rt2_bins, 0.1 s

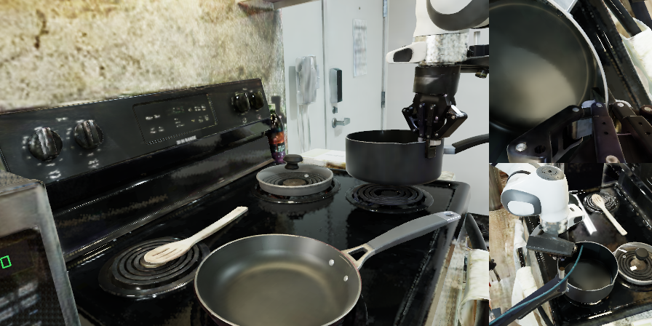R 417 -170 182, 4 -2 -100, -84 54 -4, 4. Camera 301 557 364, 61 -75 -26, -79 -61 -9

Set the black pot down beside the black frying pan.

0 128 128 128 128 128 128 254
